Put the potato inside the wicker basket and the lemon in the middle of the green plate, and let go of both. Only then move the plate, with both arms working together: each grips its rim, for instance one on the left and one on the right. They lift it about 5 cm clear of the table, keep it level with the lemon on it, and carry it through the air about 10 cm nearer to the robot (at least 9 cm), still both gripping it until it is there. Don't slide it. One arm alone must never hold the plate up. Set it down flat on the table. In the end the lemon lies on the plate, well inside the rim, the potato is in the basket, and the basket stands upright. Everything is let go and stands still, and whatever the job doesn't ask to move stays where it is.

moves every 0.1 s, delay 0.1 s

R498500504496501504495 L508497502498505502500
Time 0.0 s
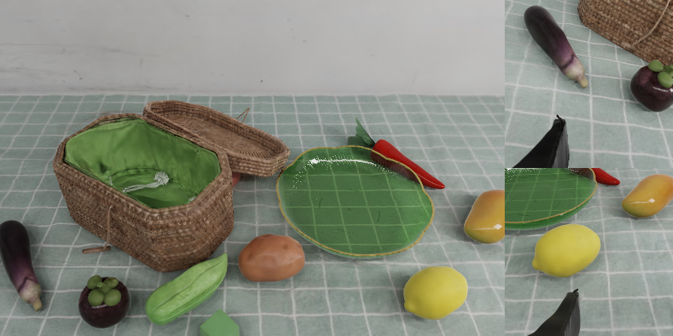C541 R578601295498541591600502501100 L434600292507542590598478503100

R495500508493501509495 L515494503496511504500
R493496513490503514500 L524488506495517507500
R491490518491505517500 L529484508495521508500
R490489520490506517500 L532483510495522510500
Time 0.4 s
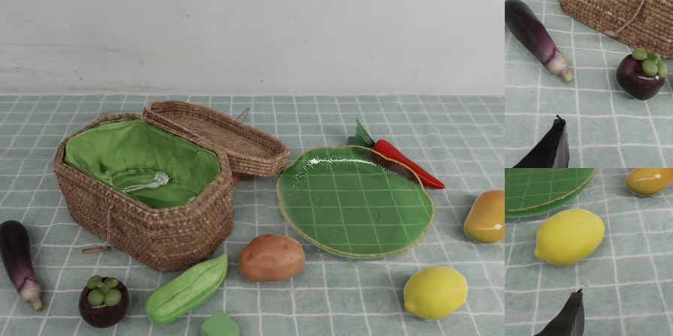C541 R577603297496553585599513497095 L440598293518550585598484489100

R490490521489507517500 L533483511495522510500
R490491521488508516500 L534484512496522511500
R489492521488509516500 L535485512496521512500
R489494520487510515500 L536486514496521513500
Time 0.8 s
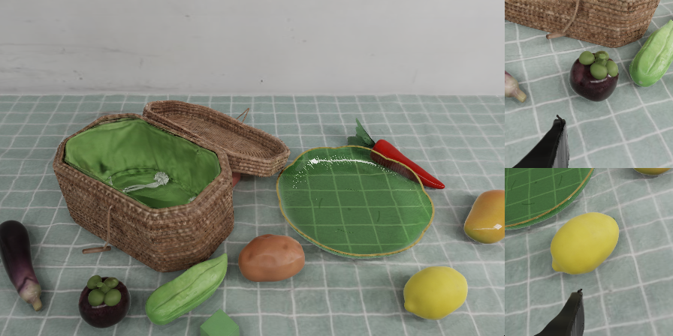C541 R573601303491565576594530485095 L451594296532559574594494465100

R490497519486511514500 L537487515496521513500
R491499518485511512500 L539489516495520513500
R491499518485511511500 L540492517494520514500
R494499513490508507500 L528496511496513509500
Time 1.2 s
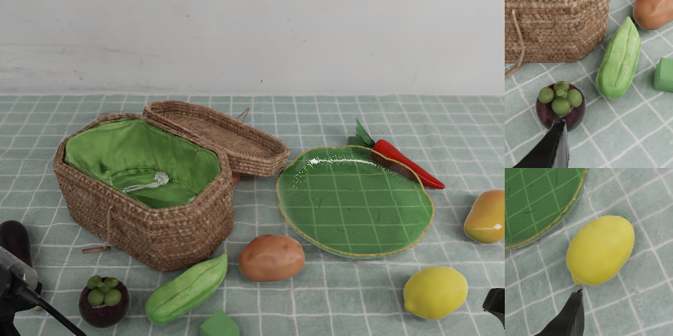C541 R570601309489576565586540467095 L463590302538568563583505445100

R494499512491508506500 L527498512496513510500
R493500513489509507500 L531499514495514511500
R495500511491508505500 L527499513496512510500
R494500512491508505500 L529501515496512510500
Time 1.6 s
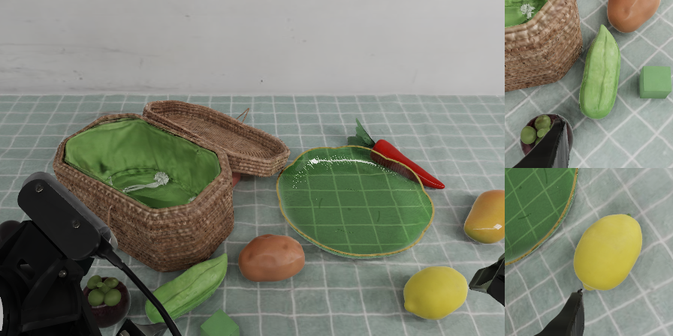C541 R568601312490582556579541454095 L472589307537576554573512433100

R493502512490510505500 L531504518494512511500
R494501512491509504500 L528503518495512510500
R495502512490509504500 L528506520495512511500
R495502512490509504500 L529510522494512511500
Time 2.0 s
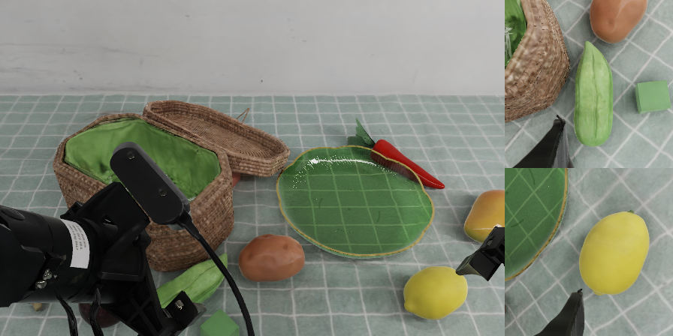C541 R566602315490588547571539441095 L480590314534583545562516423100

R495502511490509504500 L528511522494511511500
R494503511490511504500 L528512523494511511500
R493504511490512504500 L529513524494512511500
R493504511490512504500 L528513523494512511500
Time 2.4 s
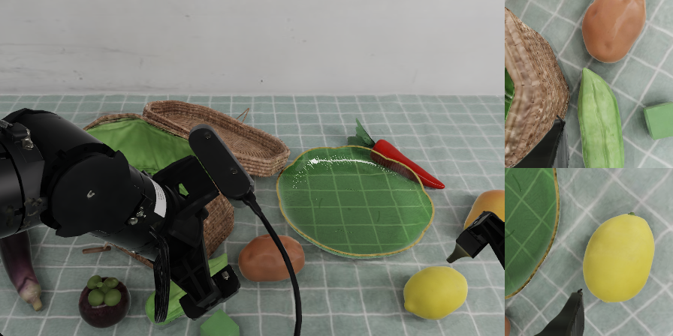C541 R565603319492592539564535431095 L488594323529588537552518416100

R494505510490511503500 L527516522493512511500
R494506510490511502500 L526518522493512511500
R494506509490511502500 L525518520493511510500
R496504506493508501500 L517512511495508507500
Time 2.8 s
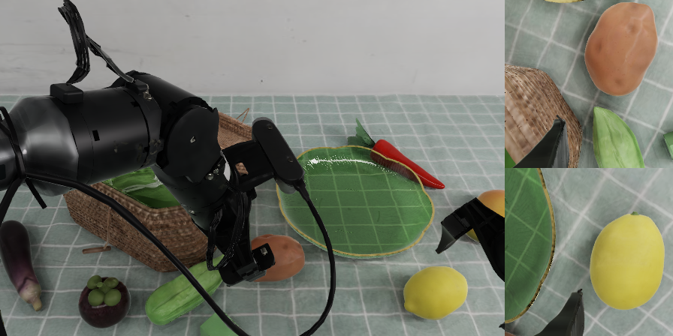C541 R562606322493596528551528419095 L498600333521594527536518409100

R497504505495506501500 L512513506495506505500
R497505504496505500500 L509515504496505504500
R497505505496505500500 L509516503496505504500
R498504505496505500500 L508515502497504503500
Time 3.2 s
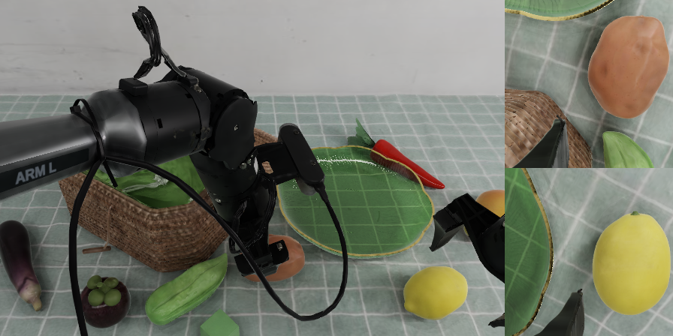C541 R561607323494597524546524414095 L500605336517596522530516406100

R499503504497504500500 L507512501497504502500
R499503503498503500500 L507509500498503502500
R499502503498502500500 L506508500498503502500
R499502503498502500500 L506507500498502502500
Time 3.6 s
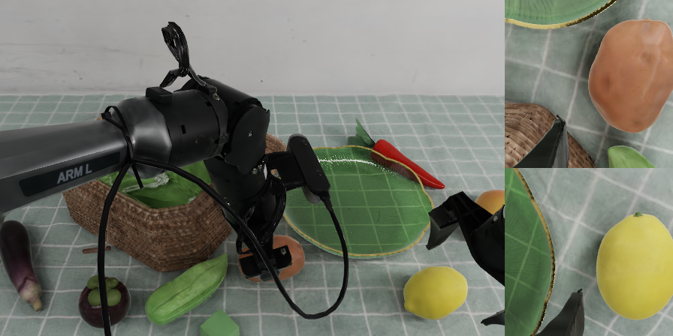C541 R561608324494597522542522412095 L502609338515597519527515405100

R499502504498502500500 L505508500498503502500
R499502503498502500500 L505507499498503502500
R499501502 L504504498498502501500
L503502497
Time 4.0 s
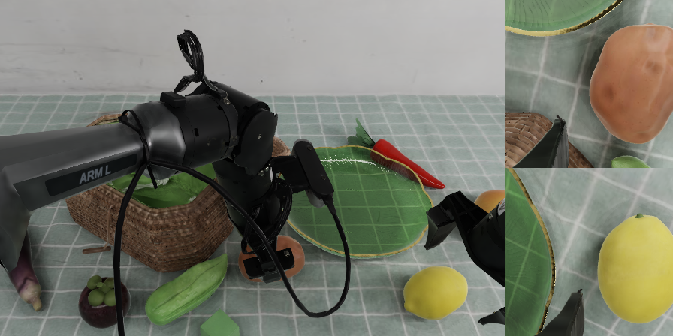C541 R561609325495598520541520411095 L503611339514597518525514404100

L503500497
L503500497
L503500497
L502500497
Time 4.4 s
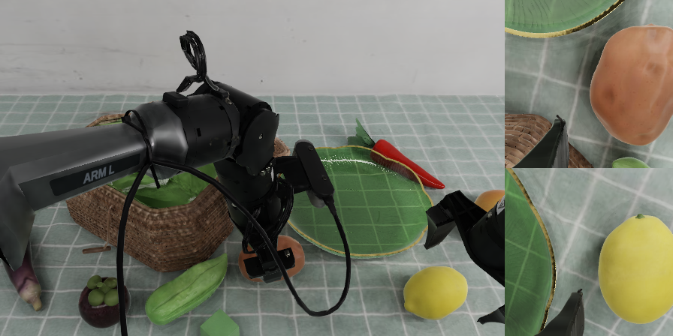C541 R561609325495598520540520411095 L503611339514597518525514404100

L502500497
L502500497
L502500498
L501500499
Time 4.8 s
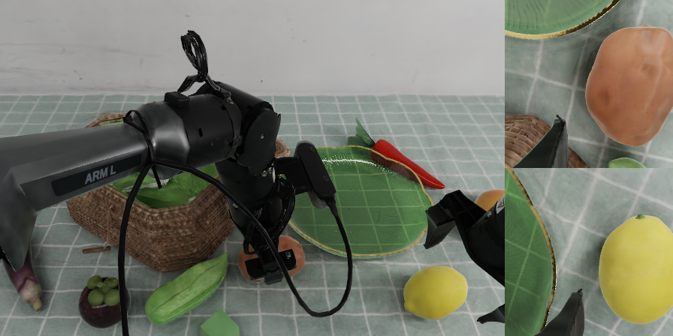C541 R561609325495598519540520411095 L503611338514598517524513404100

hold
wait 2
R497511502 L502511504
R494522503500499500500 L505521508
R495520503 L505519508
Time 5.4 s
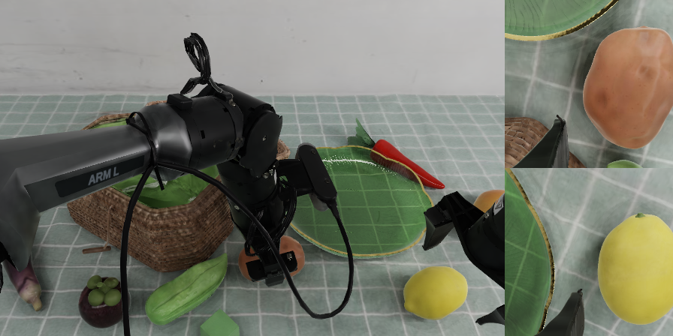C541 R560611325495598518541519411095 L504614338513598516524512404100

R496520503 L505518508
R498519504501499500500 L505515508
R498520504 L505515508
R499518503 L504514507
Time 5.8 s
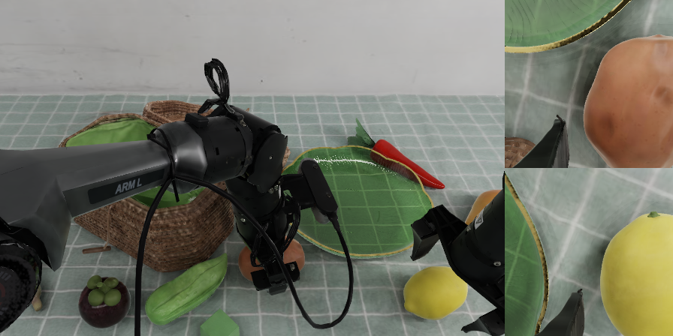C541 R559618326495598518541518411095 L505620340513598515524512404100

R499515503 L503512506
R499512502 L502509505
R499511502 L502508505
R500510501 L501509504
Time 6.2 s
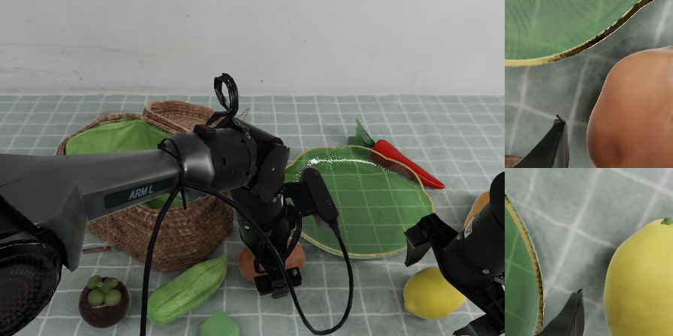C541 R558622327495598518541518411095 L506624341513598516524512404100

R500511501 L501509504
R500510501 L501508504
R501507501501499499460 L500506503501501500460
R501504500501499499460 L500503503501501500460
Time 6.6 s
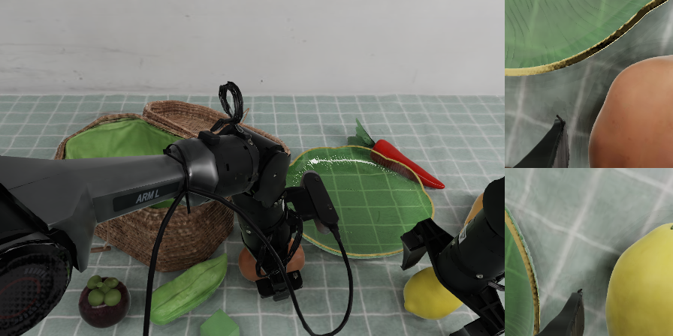C541 R558624328495598518541518411081 L506626341513598516524512404085

R501502499501499499468 L500501503501500500465
R501502499500499500486 L500501503501500500483
R502502499500499500488 L500500503501500499485
R502502500501500500489 L500500502501500500485
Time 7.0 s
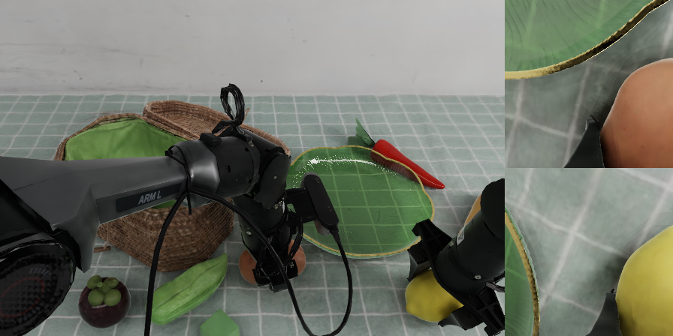C541 R558624328495598518542518411059 L506626341513598516523512404065

R501502499501499500489 L499500502501500500486
R501501499 L499500502
hold
hold
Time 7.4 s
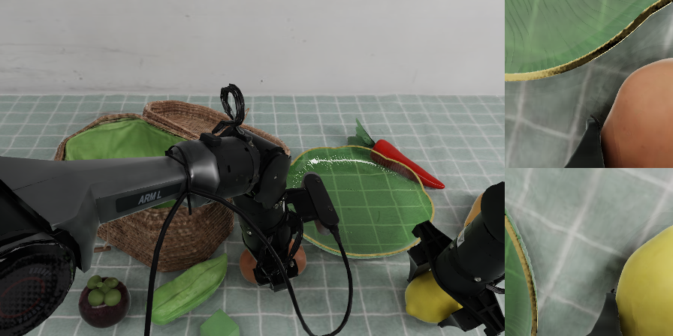C541 R558625328495598519542519411059 L507626341514598516523513404065

hold
hold
hold
hold
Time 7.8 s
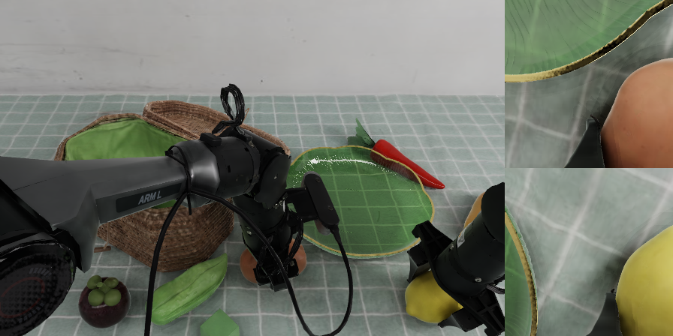C541 R558625328495598519543519412059 L507626341514598516523513404065

hold
R500491502 L499483500
R499482504 L500466500500499499490
R497476507500498500490 L500454500500497498490
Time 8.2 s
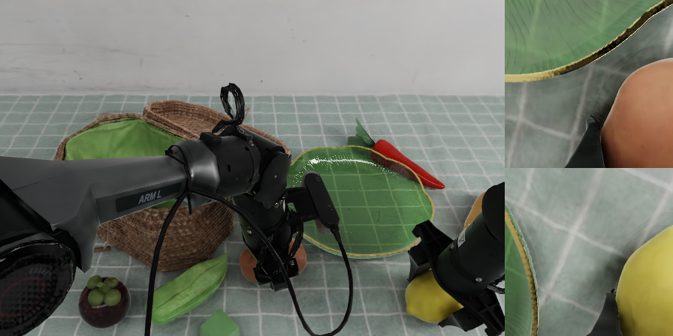C541 R558624328495598518543519411059 L507624342513598516523513404065

R496473510500496500490 L500447500500496497490
R495473511500495500490 L499447500499495497490
R496480508501497500490 L499464498499495497490
R495481510501497501490 L497465498498494497490
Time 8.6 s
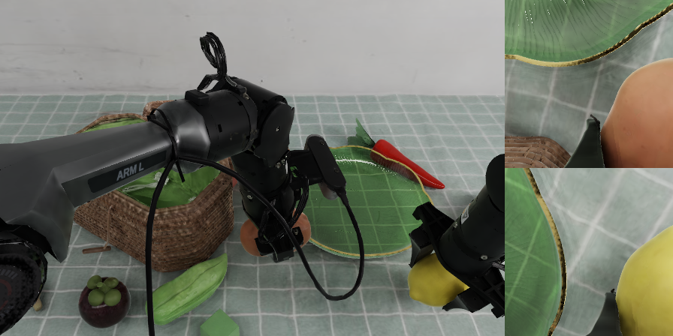C541 R557617330495598518547518413059 L507609343515597518526513404065

R493480513501496501490 L495461500498493496490
R492477516501494501490 L494453501498492496490
R494483511500496501490 L496464500499494496490
R493487512499496500490 L490467503500492495490
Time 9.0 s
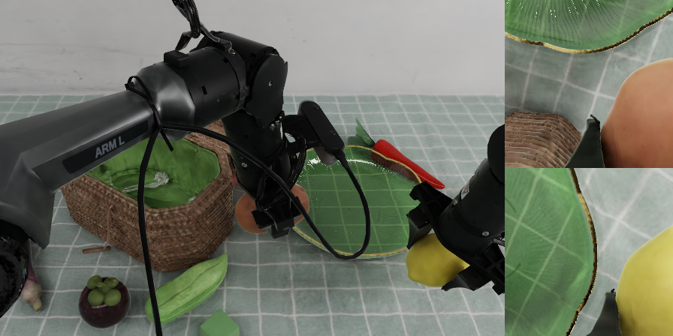C541 R556611334494598519551519416059 L505598344516597518533512406065

R492488516499495500490 L483468506500490494490
R490487519500494500490 L480464509501488493490
R489488521500494501490 L474467514501486493490
R488490522500494501490 L470473516501485493490
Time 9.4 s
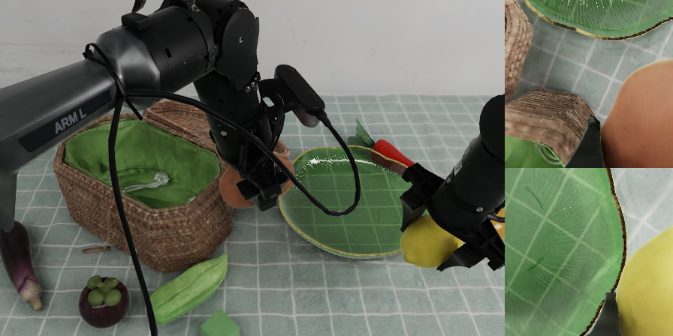C541 R554608339493598518556519419059 L498590348519596522544511411065

R488492522499494501490 L469479516500485494490
R488495523500493501490 L467486517499485494490
R487497523500493500490 L466490518498485495490
R488497523500494500490 L467493517498485495490
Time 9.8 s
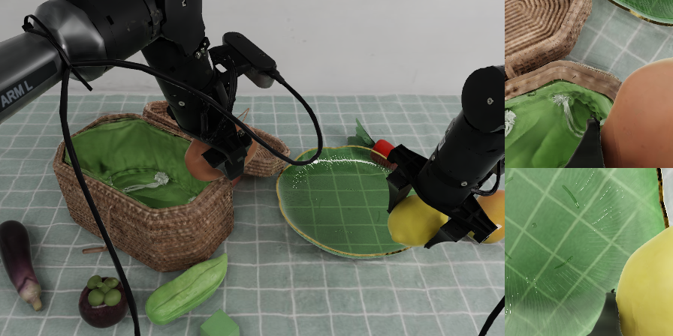C541 R551607346492598517562518423059 L486586355519595525559509420065

R487498523500494501490 L467495518498485495490
R487499522500493501490 L467498518498484495490
R486500522500493501490 L468499519498485495490
R486501522500493501490 L468503520498485495490
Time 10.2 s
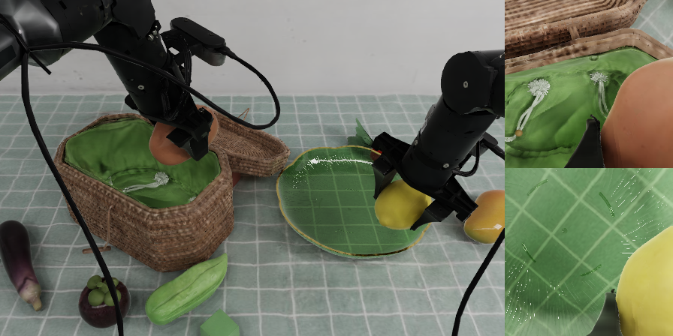C541 R548608354490598516567518428059 L474586362518595527573506432065

R486501522500493501490 L467505520498485495490
R486501522500494501490 L468506520498485495490
R486502521500494500490 L476516517498488496490
R486504521500493500490 L484527513498492497490
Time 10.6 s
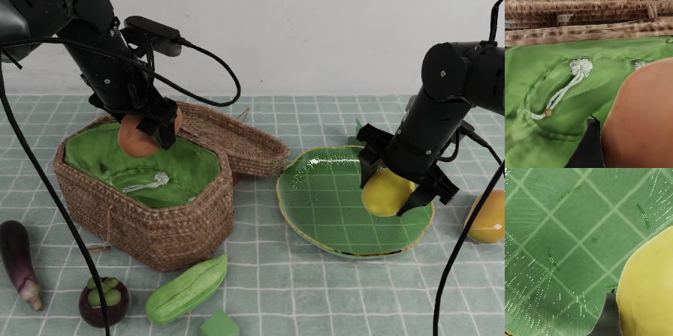C541 R545609360489598515571518432059 L463588368516595528582503443065

R487505520500493501490 L490534511498494498490
R487507518500493501490 L498540506498497498490
R488510517500494501490 L502541504
R488511516500494501490 L505542502
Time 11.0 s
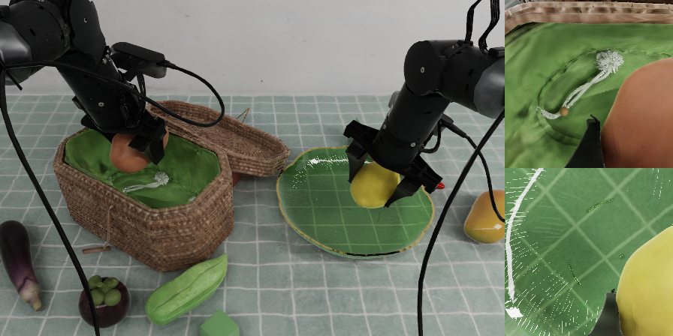C541 R543614368488598514576518437059 L458602371515595526586500449065

R490507511501496501490 L505527502
R491507508501497501490 L505525502
R492507507 L505523502
R492508507 L506524501
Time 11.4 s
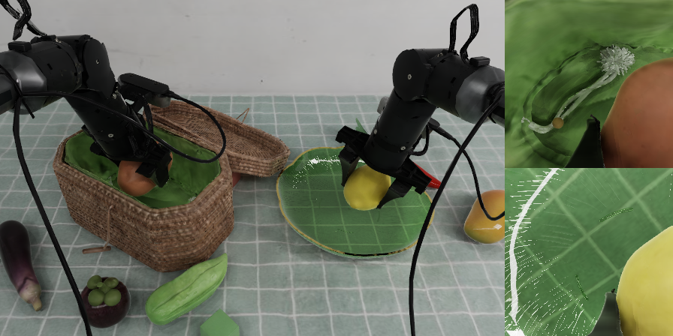C541 R542618370488599512578517439059 L458612371515595527586500449065

R492507508 L506523500
R492504509502498502490 L506519500
R492502509503498502490 L506514500
R492499507503499501490 L506508500
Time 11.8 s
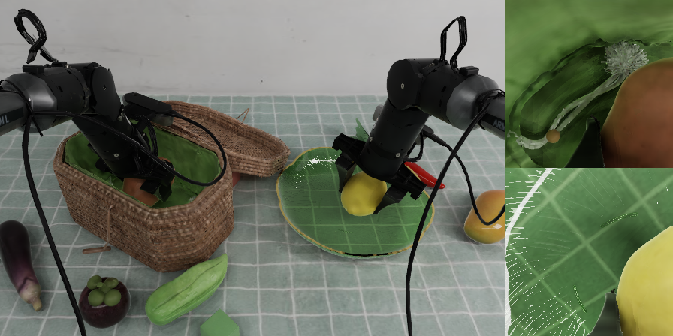C541 R541622370488599511579516440059 L458620371515595527586500449065

R493498506 L506506500
R494499506 L506507499
R493500506 L506508499
R493501506 L506509499
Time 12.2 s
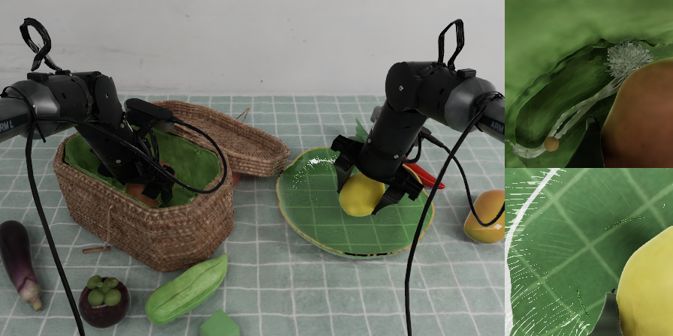C541 R541623371488599511579516440059 L458622372516595527586500449065

R493501505 L506509499
R493499505 L506506499
R494498505502500501526 L506503499500501498518
R494498504502500501526 L506502498500501499518
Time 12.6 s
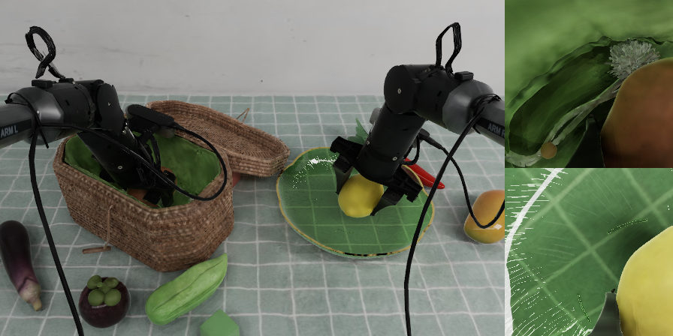C541 R541623371488599512579517440063 L459624372516595527586500449067

R494498504502500501517 L506502498500501499512
R494497504 L505501498
R494497504 L505501498
R495497503 L505500498
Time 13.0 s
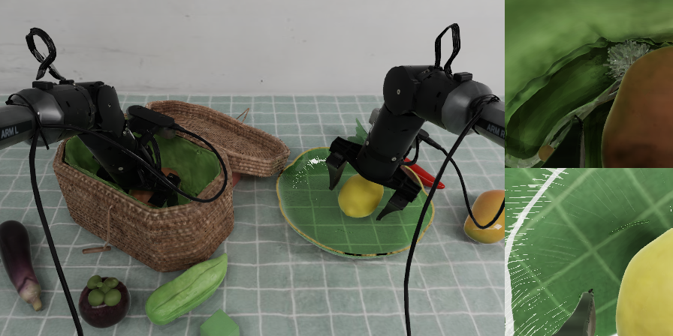C541 R540624372488598512579517441084 L459624372516595527586500449081

R496498502 L504500499
R498499502 L502499500
hold
hold
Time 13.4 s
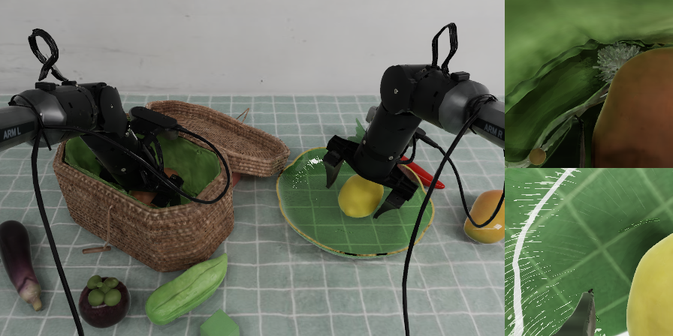C541 R539623372487598513579518441084 L460624371517595527586500448081

hold
hold
R501494499499499501500 L500485499
R502489498 L500470498499500499500
R502489497 L500468498
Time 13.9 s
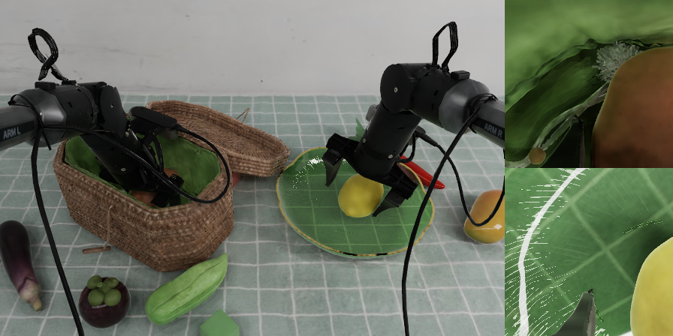C541 R539622373486598515579520441084 L460622371517595526585499448081

R503487495 L499461498
R504483495 L498458497
R505479495 L497453495
R505482496 L496464496
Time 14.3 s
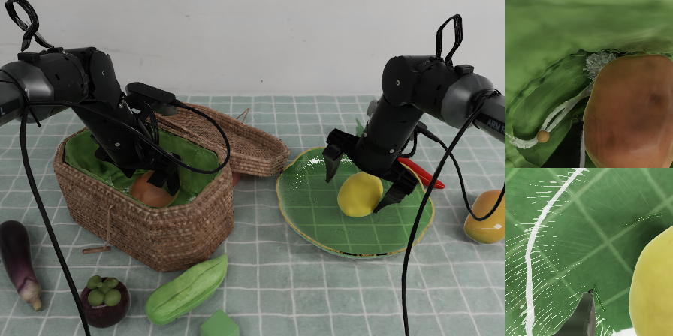C541 R539620372486598513579519441084 L461612371518595526585498447081

R506481496500498500500 L498464496502504503460
R506479496 L499462495503509505460
R506483496 L500470496502508504470
R506484496501495500500 L505472494503513505489
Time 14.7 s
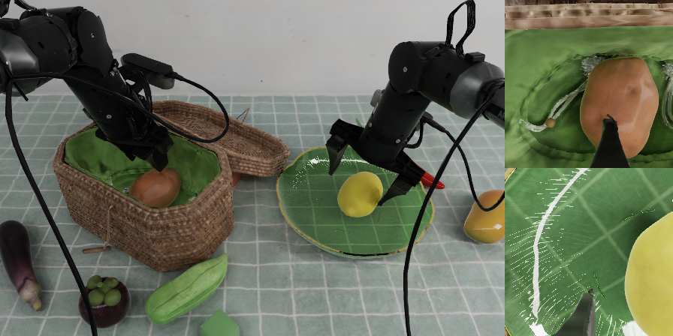C541 R540614372486598514579519442084 L462599370518595527582501442040

R507485496501492500500 L509474493504517507500
R509484496502490500460 L514476491505521508500
R510485495501490500460 L517476491506523508500
R512486495501490500467 L520481491506523508500
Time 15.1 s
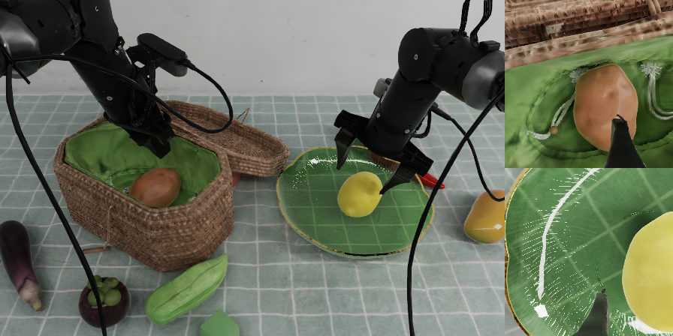C541 R541610372484597516584522450050 L466593368518594527567508427037

R514488495501490499486 L521485491506523508500
R516490495501490499495 L522489491506523508500
R517491495502490499500 L522491491506523508500
R518493496502490499500 L521493491506523508500
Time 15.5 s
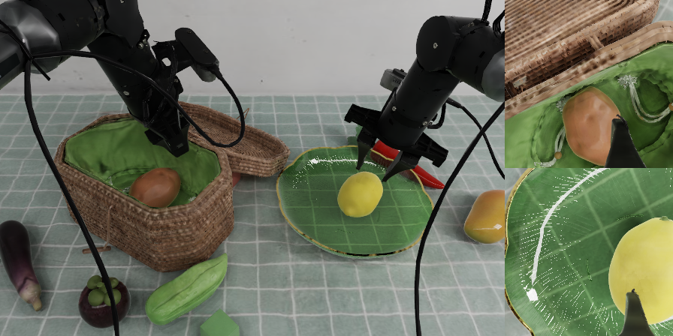C541 R545607371484597516589522459036 L475590365519594528545517412037

R518494497502491499500 L521493491506523508500
R517496499503491499500 L522493492506523508500
R517497499504491500500 L522493493507523508500
R517498500504490500500 L522495493507523508500
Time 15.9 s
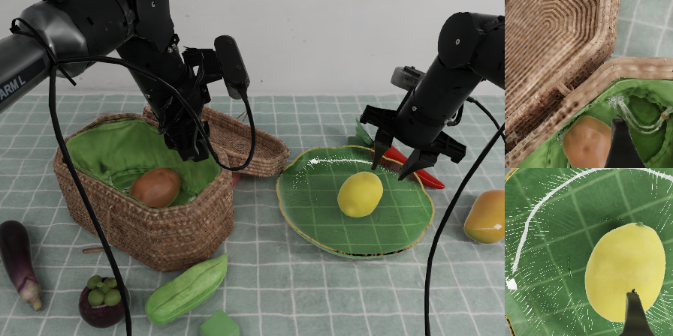C541 R550606371483597516592522468036 L483589363520594528518525405037

R518498500504490499500 L522497492506522508500
R518498500504490499500 L523498493506522507500
R518498500505491499500 L523500494507522507500
R517498501505491499500 L523503494507523508500
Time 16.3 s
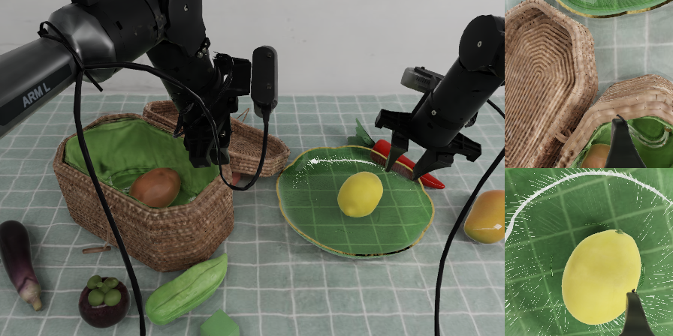C541 R555606371482597518595522477036 L490588360520594529494530405037

R517498501505491499500 L523505495507523508500
R517498501504490499500 L522508495507523508500
R517498500504490499500 L522509496507522508500
R517498500505491499500 L521512496507522508500
